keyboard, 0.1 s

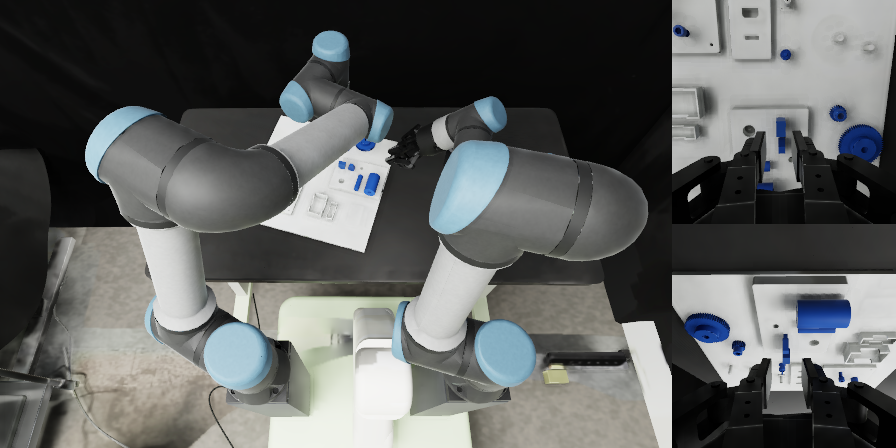R 131 891 667, -64 74 19, -30 -1 -95, 24. L -25 872 713, -1 100 -1, 30 1 95, 21. Camera 1025, -2 89 46, 100 2 0

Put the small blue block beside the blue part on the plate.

R> x1 L> a24 f2 w8
